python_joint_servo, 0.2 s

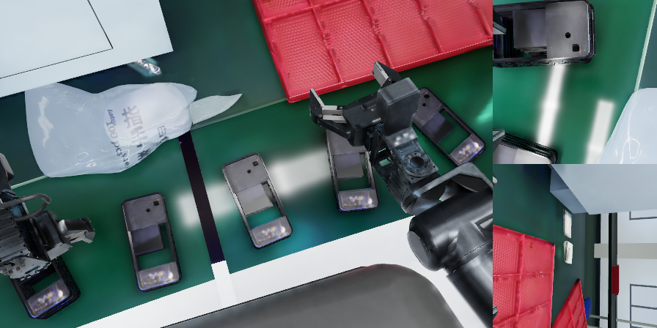R joints 21 -22 7 -108 -18 7 -5, 459 -243 160, 96 14 -25, 15 -99 0, 107. L joints -49 65 -85 -109 140 23 63, 313 258 99, 0 0 -100, 26 -97 0, 92. Camera 145 0 907, 27 -8 -96, -27 -96 0
right.servo_j([0.359, -0.380, 0.130, -1.882, -0.316, 0.117, -0.088])
right.gripper.move(0.107)
left.servo_j([-0.851, 1.142, -1.476, -1.906, 2.444, 0.407, 1.098])
left.gripper.move(0.092)

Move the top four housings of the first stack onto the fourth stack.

left.servo_j([-0.859, 1.190, -1.469, -1.884, 2.447, 0.445, 1.063])
